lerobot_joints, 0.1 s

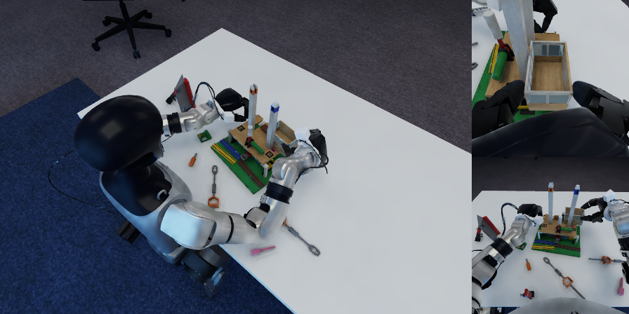R joints -42 -30 8 5 -8 51 23, 406 -122 129, 18 84 -51, 98 -17 5, 53, tips -15 51 131, -17 114 128, -49 43 59. L joints -44 30 -43 16 29 24 7, 427 81 69, 38 -34 -86, 82 -29 48, 0, tips 4 79 122, 5 85 127, 46 40 57. Camera -106 -358 794, 43 39 -81, 67 -74 0
{"right_j1.pos": -42.2, "right_j2.pos": -29.9, "right_j3.pos": 7.9, "right_j4.pos": 5.1, "right_j5.pos": -7.9, "right_j6.pos": 51.3, "right_j7.pos": 22.8, "right_grip.pos": 55, "right_thumb_x.pos": -15.2, "right_thumb_y.pos": 50.9, "right_thumb_z.pos": 130.9, "right_index_x.pos": -17.1, "right_index_y.pos": 114.3, "right_index_z.pos": 128.2, "right_middle_x.pos": -49.1, "right_middle_y.pos": 43.0, "right_middle_z.pos": 59.4, "left_j1.pos": -43.7, "left_j2.pos": 29.9, "left_j3.pos": -42.9, "left_j4.pos": 15.7, "left_j5.pos": 28.9, "left_j6.pos": 23.7, "left_j7.pos": 7.1, "left_grip.pos": 0, "left_thumb_x.pos": 3.5, "left_thumb_y.pos": 79.2, "left_thumb_z.pos": 121.6, "left_index_x.pos": 4.9, "left_index_y.pos": 84.8, "left_index_z.pos": 127.3, "left_middle_x.pos": 45.7, "left_middle_y.pos": 40.0, "left_middle_z.pos": 57.4}

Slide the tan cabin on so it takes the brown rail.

{"right_j1.pos": -42.6, "right_j2.pos": -29.3, "right_j3.pos": 8.3, "right_j4.pos": 5.1, "right_j5.pos": -8.2, "right_j6.pos": 52.1, "right_j7.pos": 22.2, "right_grip.pos": 9, "right_thumb_x.pos": -15.2, "right_thumb_y.pos": 50.9, "right_thumb_z.pos": 130.9, "right_index_x.pos": -17.1, "right_index_y.pos": 114.4, "right_index_z.pos": 128.2, "right_middle_x.pos": -49.1, "right_middle_y.pos": 43.0, "right_middle_z.pos": 59.4, "left_j1.pos": -44.0, "left_j2.pos": 29.4, "left_j3.pos": -43.7, "left_j4.pos": 15.5, "left_j5.pos": 29.6, "left_j6.pos": 24.4, "left_j7.pos": 7.0, "left_grip.pos": 0, "left_thumb_x.pos": 3.5, "left_thumb_y.pos": 79.2, "left_thumb_z.pos": 121.5, "left_index_x.pos": 5.0, "left_index_y.pos": 84.8, "left_index_z.pos": 127.3, "left_middle_x.pos": 45.7, "left_middle_y.pos": 40.0, "left_middle_z.pos": 57.4}
